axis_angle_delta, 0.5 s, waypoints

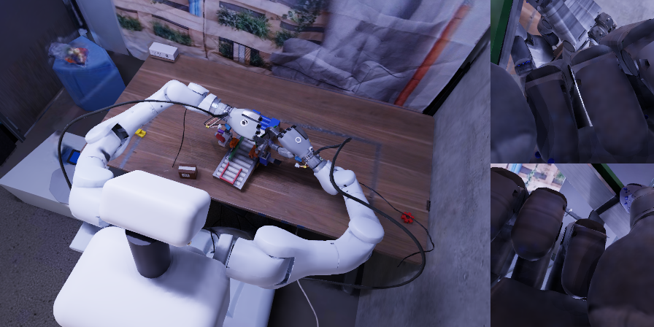R 529 -75 222, 33 79 -51, -47 -33 -82, 19, tips -47 -150 237, -45 -178 238, -19 -136 143, 4 -133 146, 21 -137 140. L 499 -61 235, 55 -41 -73, -9 -90 43, 27, tips -81 148 216, -79 183 216, -35 142 113, -14 142 110, 7 145 107. Camera -170 -242 1221, 48 18 -86, 34 -94 0

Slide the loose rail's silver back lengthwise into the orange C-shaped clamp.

right position: 0.0 -0.1 0.1; rotation: 0.33 0.87 0.38 0.1; gripper: 0.0; thumb: 0.0 0.0 0.0; index: 0.0 0.0 0.0; middle: 0.0 0.0 0.0
left position: 0.2 0.1 -0.2; rotation: 0.81 -0.15 0.57 0.1; gripper: 0.0; thumb: 0.4 0.7 -0.2; index: 0.3 -0.6 -0.1; middle: 0.0 0.0 0.0
